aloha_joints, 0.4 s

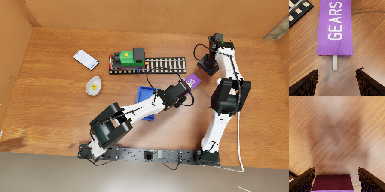R joints -4 134 116 -67 3 40, 472 -302 61, 6 -7 -100, -70 -71 1, 54. L joints -53 114 78 -19 -6 -8, 308 -139 89, 42 -40 -81, -69 -72 0, 47. Camera 28 31 901, 31 1 -95, 5 -100 1
[-0.931, 1.983, 1.356, -0.334, -0.097, -0.138, 0.50, -0.072, 2.338, 2.024, -1.173, 0.057, 0.690, 0.57]

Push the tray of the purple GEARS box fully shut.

[-0.914, 2.090, 1.283, -0.159, -0.081, -0.110, 0.44, -0.072, 2.342, 2.023, -1.175, 0.053, 0.692, 0.58]
